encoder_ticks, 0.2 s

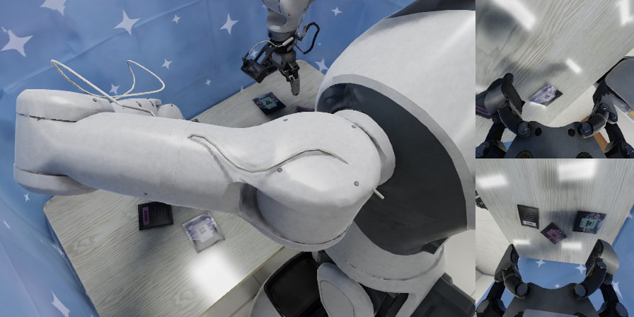R joints 40 -84 -67 -89 20 -38 33, 393 -132 166, -17 7 -98, 98 -7 -18, 121. L joints -10 -49 44 -94 -21 -11 -42, 314 182 68, -23 -32 -92, -63 -67 39, 121. Camera -101 425 833, 45 -37 -81, -63 -78 0
2503,1095,1281,1039,2275,1621,2419,121,1936,1495,2549,983,1815,1920,1570,121

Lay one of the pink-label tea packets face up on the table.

2503,1095,1281,1039,2275,1621,2419,121,1865,1483,2664,971,1787,1992,1624,121
